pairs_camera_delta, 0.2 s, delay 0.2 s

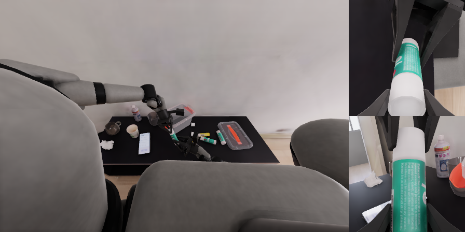R 9 139 576, -90 -42 15, 38 -53 76, 29. L -22 81 551, 34 84 41, -4 45 -89, 27. Base. Camera 623, 0 -70 -72

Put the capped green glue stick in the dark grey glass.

R: position x=-5 y=-7 z=-7 rotation rx=+1.0 ry=-1.7 rz=+0.7 grip=+20 | L: position x=+1 y=-1 z=+0 rotation rx=+0.1 ry=+0.3 rz=+0.2 grip=-27 | base forward=+0 left=+0 turn_left=+0.0
